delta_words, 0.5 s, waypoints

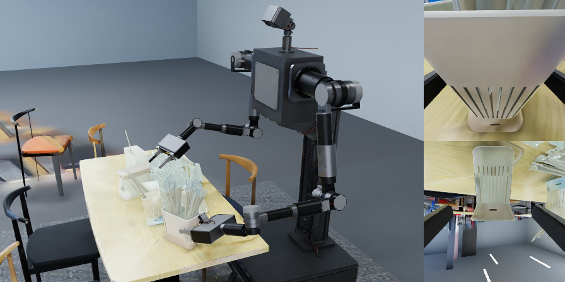R -268 807 1906, -66 50 -56, 65 1 -76, 82. L -80 850 1400, -74 31 60, 63 1 77, 82. Camera 927, 0 34 94, 100 0 0

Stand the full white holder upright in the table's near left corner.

R near 1 tipaway 0 open 1 L left 3 down 1 away 1 tipaway 0 close 54
